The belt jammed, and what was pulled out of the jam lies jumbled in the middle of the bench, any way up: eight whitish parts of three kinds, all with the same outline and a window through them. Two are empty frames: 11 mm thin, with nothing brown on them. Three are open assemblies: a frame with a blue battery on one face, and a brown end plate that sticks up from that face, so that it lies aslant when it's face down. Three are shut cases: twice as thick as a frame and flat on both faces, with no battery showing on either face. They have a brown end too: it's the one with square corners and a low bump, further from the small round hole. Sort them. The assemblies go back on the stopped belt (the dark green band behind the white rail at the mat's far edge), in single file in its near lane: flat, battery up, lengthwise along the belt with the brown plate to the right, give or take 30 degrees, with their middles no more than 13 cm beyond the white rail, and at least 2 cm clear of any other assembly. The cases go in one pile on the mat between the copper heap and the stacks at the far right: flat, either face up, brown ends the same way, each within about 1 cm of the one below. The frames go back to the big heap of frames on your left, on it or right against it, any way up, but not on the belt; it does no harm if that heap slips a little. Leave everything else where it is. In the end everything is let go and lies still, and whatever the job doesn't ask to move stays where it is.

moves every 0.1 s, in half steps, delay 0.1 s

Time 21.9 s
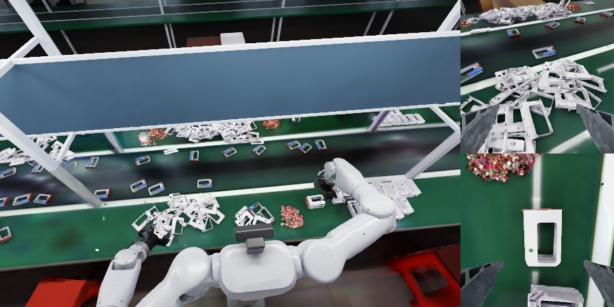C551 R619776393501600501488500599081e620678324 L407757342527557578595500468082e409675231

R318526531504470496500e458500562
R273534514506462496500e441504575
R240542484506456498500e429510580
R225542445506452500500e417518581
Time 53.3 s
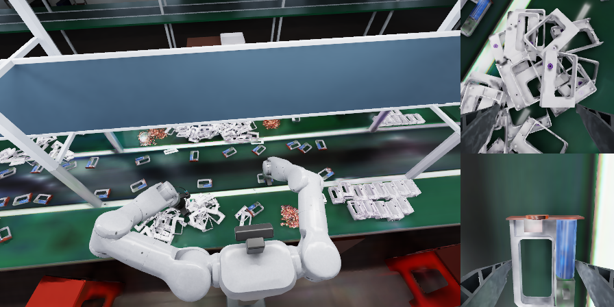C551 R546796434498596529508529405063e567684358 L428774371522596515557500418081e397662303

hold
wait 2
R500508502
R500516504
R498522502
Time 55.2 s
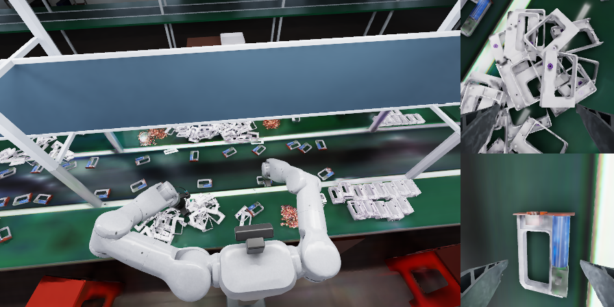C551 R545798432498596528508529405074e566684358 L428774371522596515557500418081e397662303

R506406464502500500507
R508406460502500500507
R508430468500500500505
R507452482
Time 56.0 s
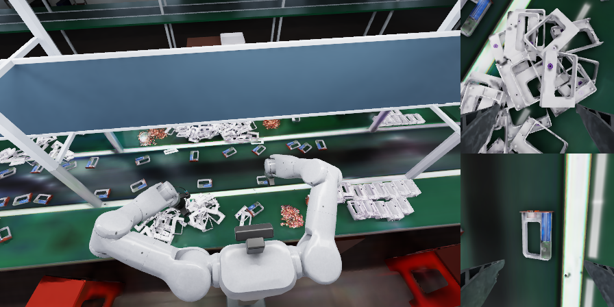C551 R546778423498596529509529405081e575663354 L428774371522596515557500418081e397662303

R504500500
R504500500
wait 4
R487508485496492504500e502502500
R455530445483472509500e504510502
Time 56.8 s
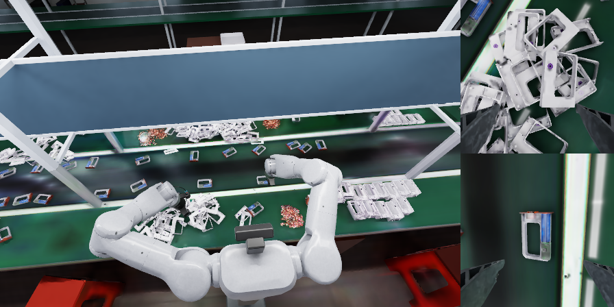C551 R546778423498596529509529405081e576663354 L428774371522596515557500418081e397662303

R427552391469450512500e504520504
R415562348459436515500e504528506
R428554331455430513500e504530506
R455538349461440510500e502526504
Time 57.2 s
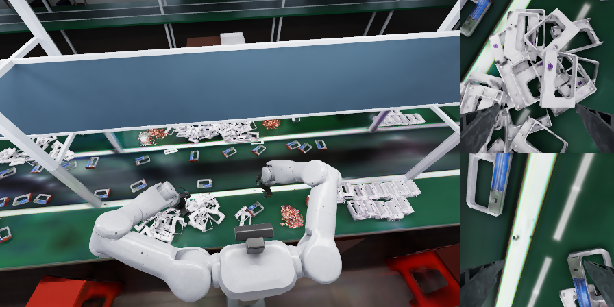C551 R531788395483598497549506413081e576667355 L428774371522596515557500418081e397662303

R474520400476460507500e502518502
R490508459490484503500e502508502
R495502492
hold
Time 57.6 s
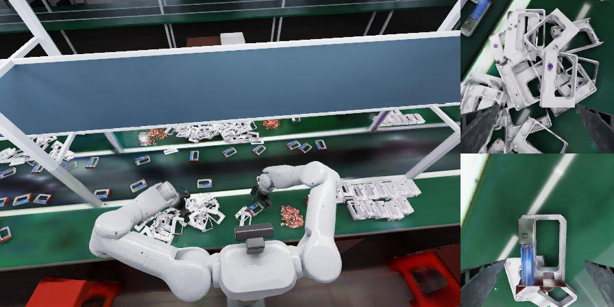C551 R528791383481597484563499422081e576670355 L428774371522596515557500418081e397662303

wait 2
R496508498
R496516496
R494522494
R494524496
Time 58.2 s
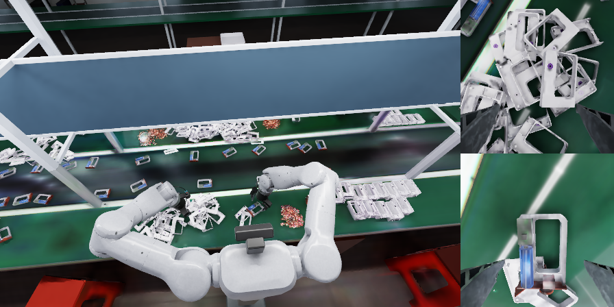C551 R528793382481597484563499422081e576671356 L428774371522596515557500418081e397662303

R494524496498498500500
R494524496
R494524496
R492524494
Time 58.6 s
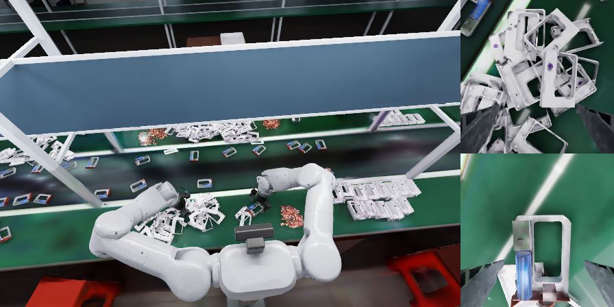C551 R527798382481597483563498423081e574675357 L428774371522596515557500418081e397662303

R492520496
R494516496
R496508500500498500468
R498504500500498500468
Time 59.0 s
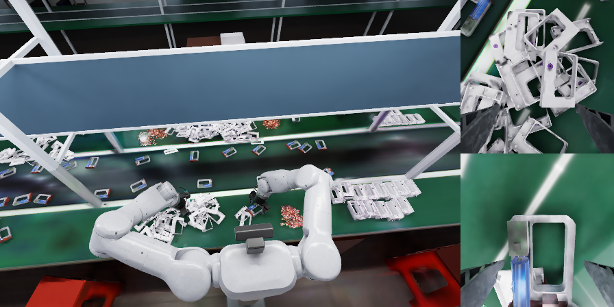C551 R526801381481597482564498423069e573677357 L428774371522596515557500418081e397662303

R498500500500498500481
R498500500500500500486
R498500500500500500486
R498500500500500500487
R498488500
R500474500
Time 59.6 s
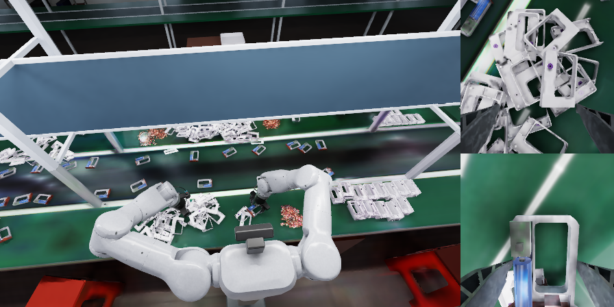C551 R526801381481597482564498423063e573677357 L428774371522596515557500418081e397662303

R504446504
R507426508
R511438515
R513458517
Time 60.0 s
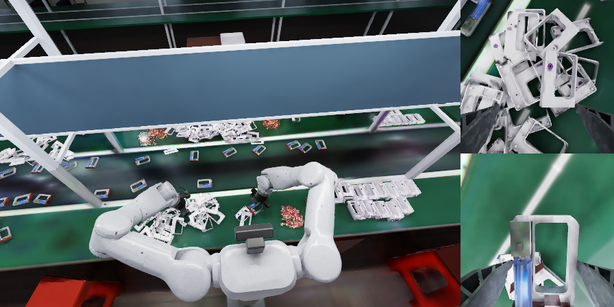C551 R527790381482597482564498423063e576670356 L428774371522596515557500418081e397662303

R509480509
R504492504
hold
hold
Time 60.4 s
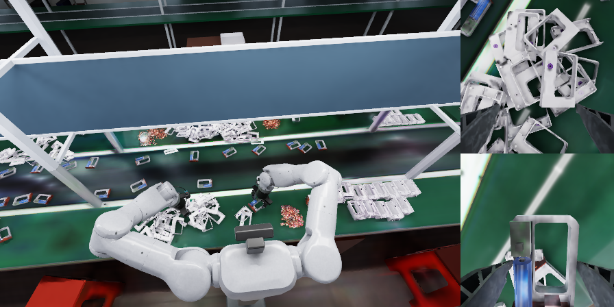C551 R528788382481597482564498423063e578668355 L428774371522596515557500418081e397662303

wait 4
R488502495498504506490e506508500
R455508489492514526490e520528499
R413508489485532549490e540556496
R397500506482552567490e561582488
R409484540483570579490e576596475
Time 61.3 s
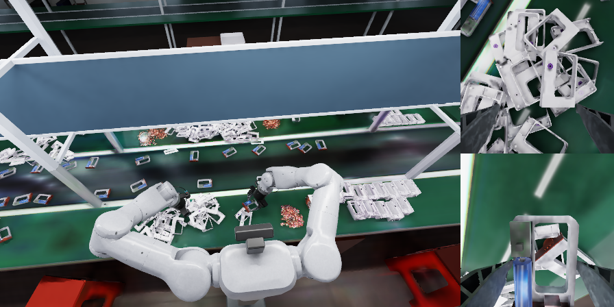C551 R515787381455587481550507414063e583675353 L428774371522596515557500418081e397662303

R457472583483588581490e585602457
R528472628487604577490e590600439
R615482655492614566490e589590425
R695500650495614552490e581572417
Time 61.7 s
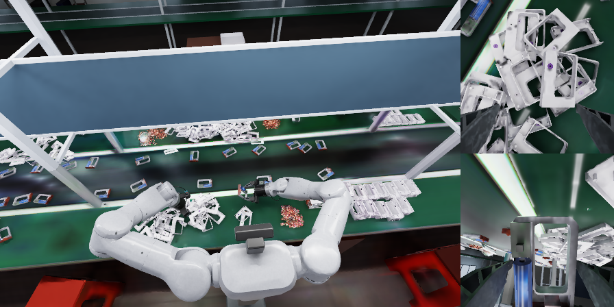C551 R509779402414546522480510402063e599693345 L428774371522596515557500418081e397662303

R747512625498608538490e571552416
R757520584499594524490e559534423
R723518548501574514490e544520439
R645512519502544506490e526510462
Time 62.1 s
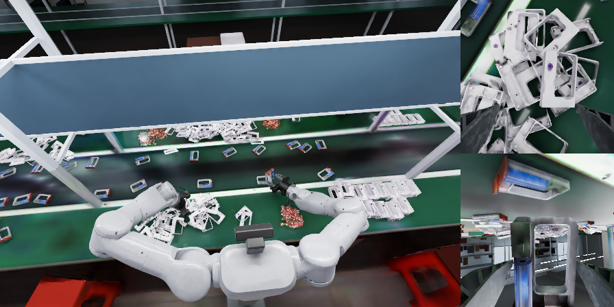C551 R555779426441525577420496440063e612703331 L428774371522596515557500418081e397662303

R560508502500516502490e511504483
R514502501
hold
hold
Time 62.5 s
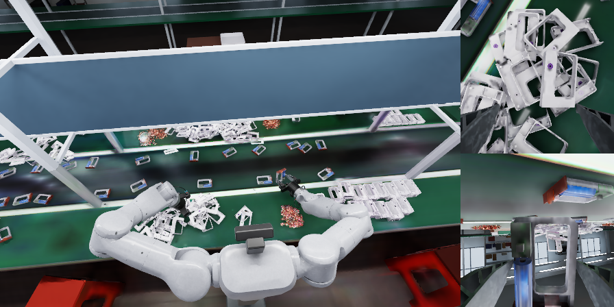C551 R568781427451524584413494451063e614704327 L428774371522596515557500418081e397662303

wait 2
R503496510500506500490e498500502
R520486539502516502490e494502508
R539470575502530506490e487506515
R564456604501546510490e481510521
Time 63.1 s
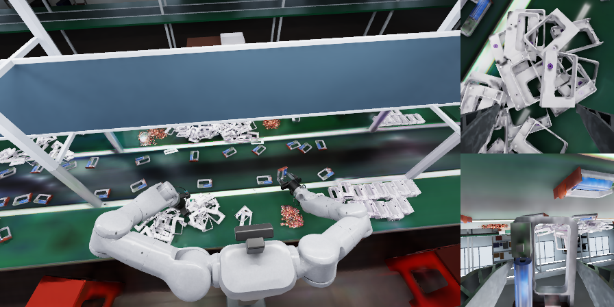C551 R571779433459523588409493459063e613705328 L428774371522596515557500418081e397662303

R581448615501558516490e472512526
R595452612497566524490e466516532
R600462594490572531490e462516534
R600480570484574537490e458516535
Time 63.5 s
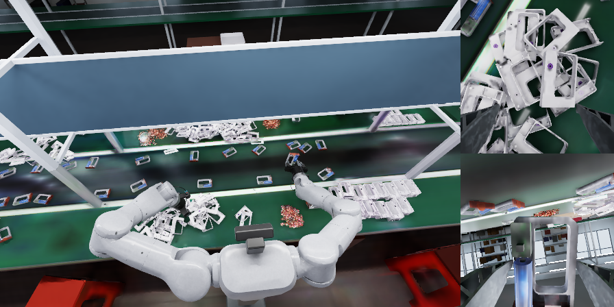C551 R591770455499523597402479504063e608707333 L428774371522596515557500418081e397662303

R584506539475574545490e452518535
R560534510469570554490e450516533
R521558481462564560490e448516533
R487574459456556561490e448514529
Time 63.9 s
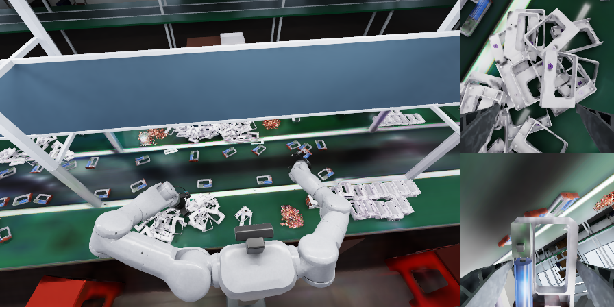C551 R609774460536549579431457558063e599710339 L428774371522596515557500418081e397662303

R443580444456544565490e448514525
R414576437456534565490e453512521
R398564436458524562490e455510519
R394548439463516554490e459508515
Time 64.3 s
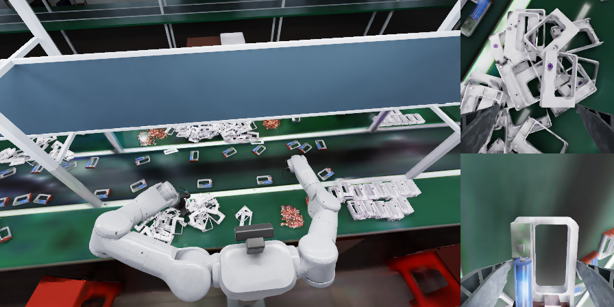C551 R598790448524586546475460588063e590713344 L428774371522596515557500418081e397662303

R401534448469510546490e465506512
R420520461478506535490e473504510
R451510477487502519490e484502507
R481504491496500508490e492500503
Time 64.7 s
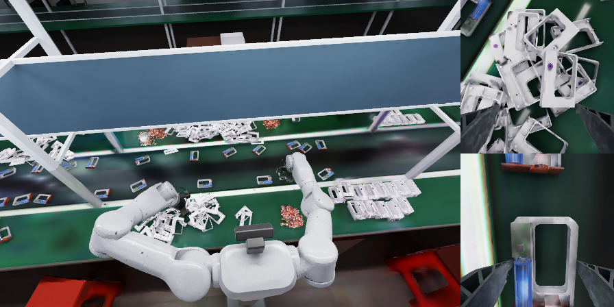C551 R580796438500596527491474596063e584714346 L428774371522596515557500418081e397662303

R496500498
R500500500
hold
hold
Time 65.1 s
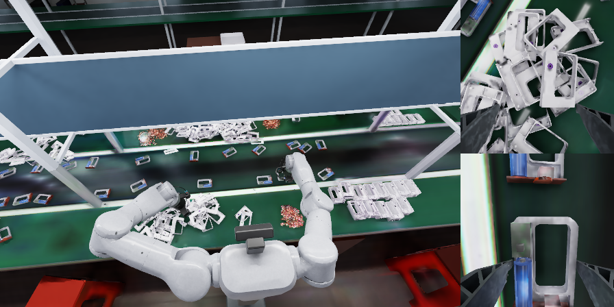C551 R579796437498597525492475596063e583714346 L428774371522596515557500418081e397662303

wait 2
R498508502
R498514502
R498520500498498502490
R498520500
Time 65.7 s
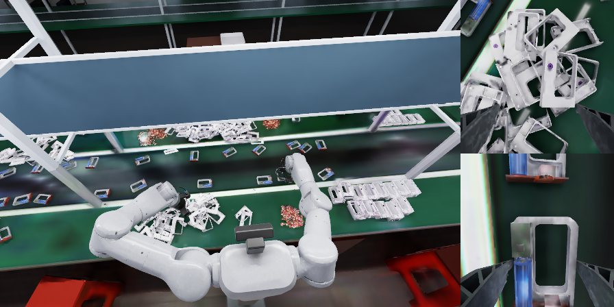C551 R579798437497597525492475596063e582714347 L428774371522596515557500418082e397662303

R500516500
R498512502
R500508500500500500514
R500502500500500500512
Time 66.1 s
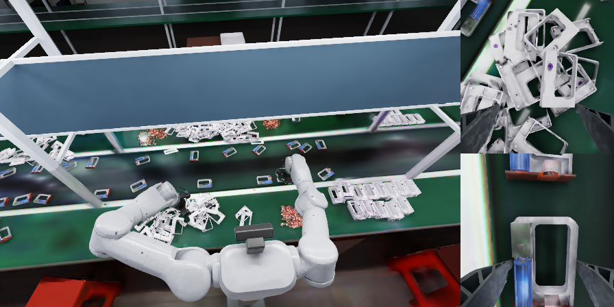C551 R579801437496597525492475597064e578714349 L428774371522596515557500418082e397662303

R502500500500500500508
hold
hold
hold
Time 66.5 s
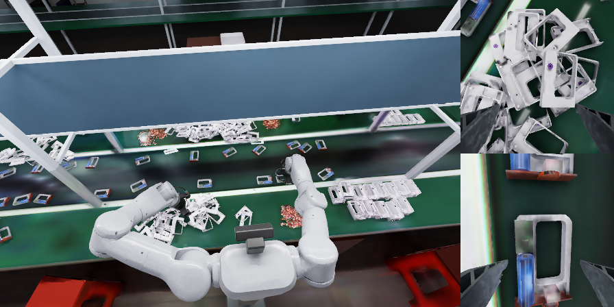C551 R579802437496597525492475597074e579714348 L428774371522596515557500418082e397662303

R500486498
R500472494
R507446480
R512424467
R515416459502500498507
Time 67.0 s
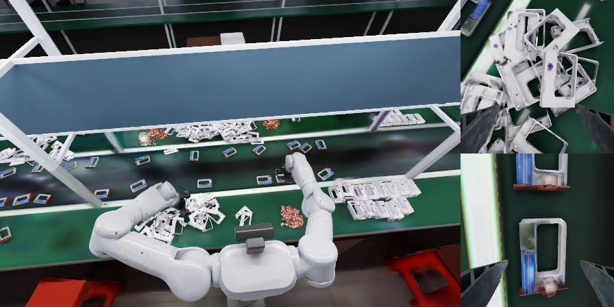C551 R577793435496597524492476597074e587714344 L428774371522596515557500418082e397662303

R515418453502500498507
R512440463500500498505
R513462477
R507484486
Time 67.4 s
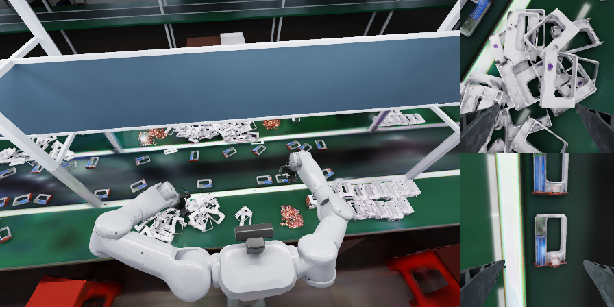C551 R579778427497597525491475596081e600712337 L428774371522596515557500418082e397662303

R504496494
hold
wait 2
R488502495500496498500e500502500
R451508489500480494500e496502502
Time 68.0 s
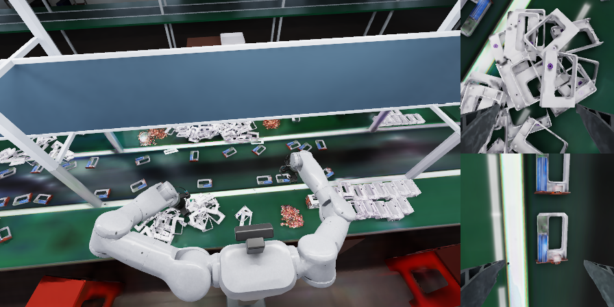C551 R579778426497597525491475596081e602712336 L428774371522596515557500418082e397662303

R402518472501458488500e488504507
R353526451501438484500e481506513
R320534423501424484500e477506517
R308540390499416486500e473504518
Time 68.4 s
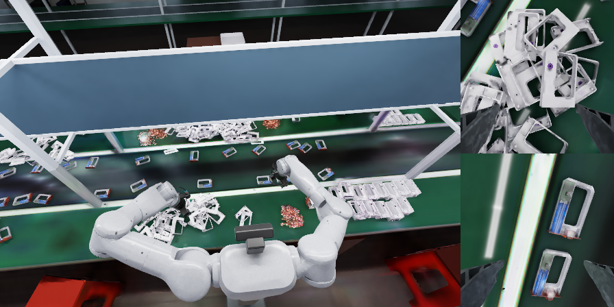C551 R558782419498597524459477588081e599713338 L428774371522596515557500418082e397662303

R316542358497412486500e473504518
R334542335497412488500e473504516
R362536327495418492500e475504514
R400530338492430496500e479502513
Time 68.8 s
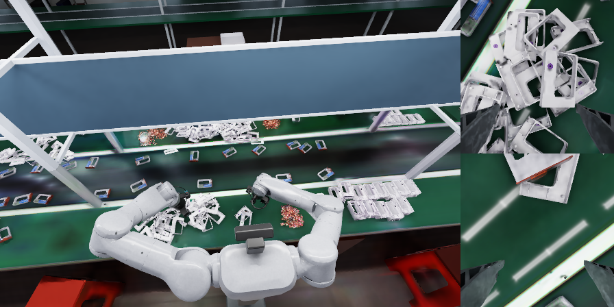C551 R523790389493598519414484549081e594714341 L428774371522596515557500418082e397662303

R434520368494448498500e483500509
R463510416496468498500e490500505
R484502465498486500500e494500504
R496500494
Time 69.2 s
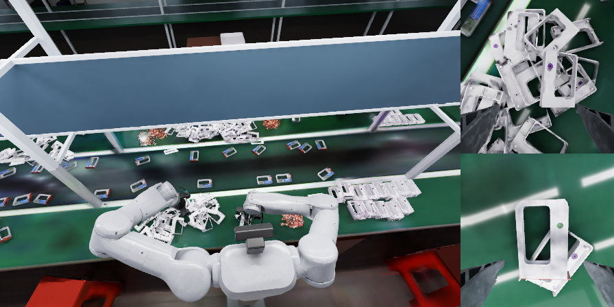C551 R511794367490599512403487521081e591714342 L428774371522596515557500418082e397662303

hold
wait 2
R500508504502498502500
R499514510504498504500
R503520510502498504500
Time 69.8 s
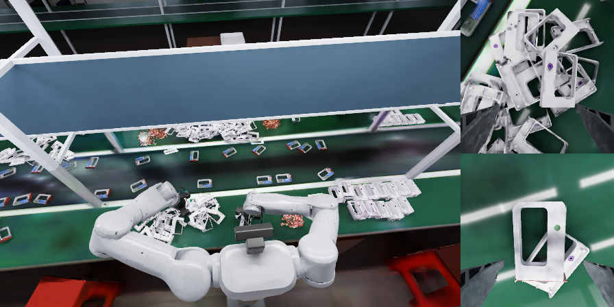C551 R510795367488598514403485519081e591714342 L428774371522596515557500418082e397662303

R505524508
R504526506500500502500
R500526504
R500520500
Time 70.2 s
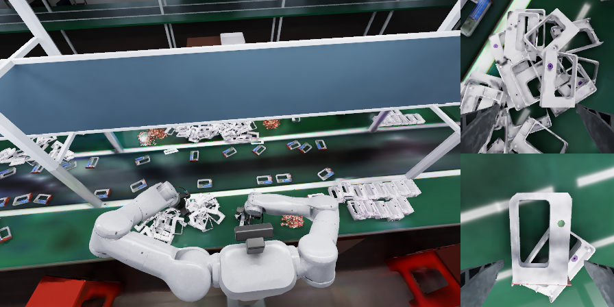C551 R511799369485598514403483518081e592715341 L428774371522596515557500418082e397662303

R498516500
R498510500500500500468
R498506498500500500468
R498502498500500500481
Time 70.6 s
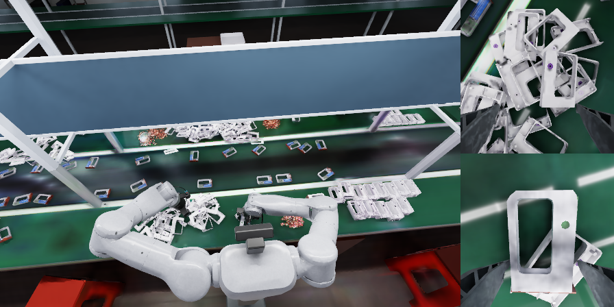C551 R511801369485598514403483518066e591716341 L428774371522596515557500418082e397662303

R498502498500500500486
R498502498500500500486
R500502498500500500486
R500490498
R500480498
R500450502
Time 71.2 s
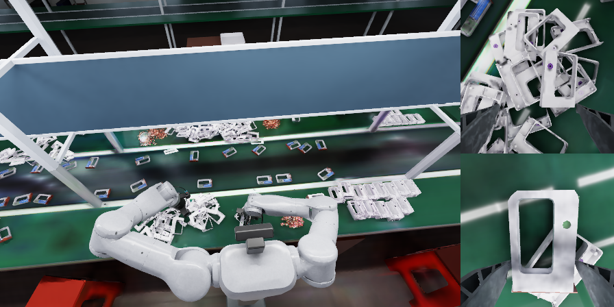C551 R511801369486598514403483518063e592716341 L428774371522596515557500418082e397662303

R500426506
R497414510
R499416510
R499436510e507458514
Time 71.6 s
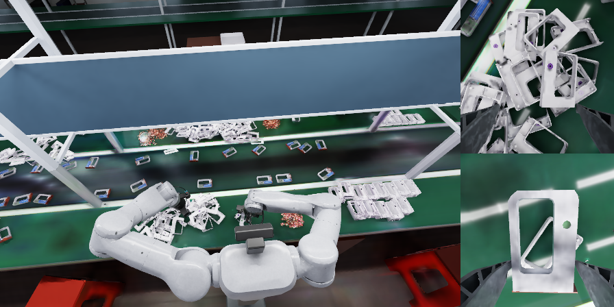C551 R511788368486598513403484518063e593711343 L428774371522596515557500418082e397662303

R500458508e505462514
R502478508
R502490506
hold
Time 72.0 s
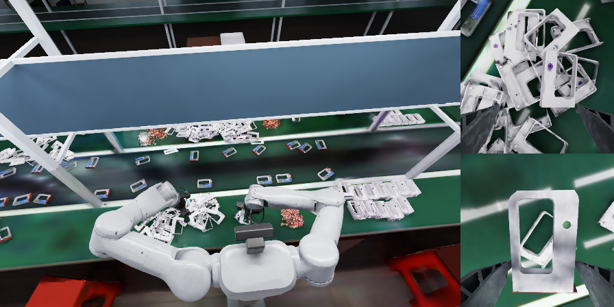C551 R510781369485598514403483518063e594706344 L428774371522596515557500418082e397662303

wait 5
R498500502e500500500
R492500505502500506490e502502498
R481502511501498512490e504504494
R477504519503498516490e508506493
R472504524505500520490e511508489
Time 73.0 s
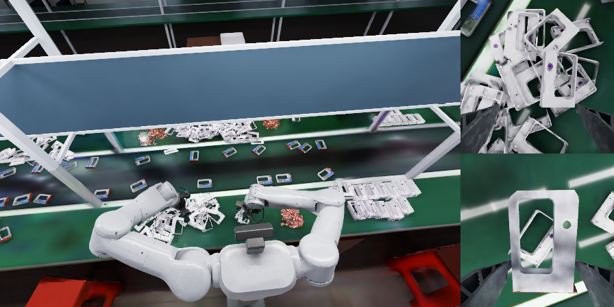C551 R508780370479597515404477517063e595706344 L428774371522596515557500418082e397662303

R468502528504502526490e513510487
R466500530504502530490e515512483
R466498534504500532490e517512481
R468494534506500534490e517514481
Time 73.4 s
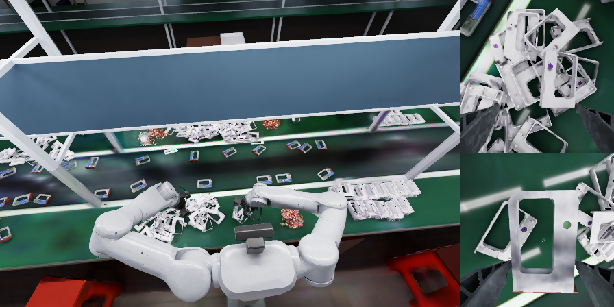C551 R500780376460590518411457515063e598708341 L428774371522596515557500418082e397662303

R472488536506502536490e519512479
R476484535506502538490e519512477
R482478537508502539490e520512475
R488474533508502539490e520512475
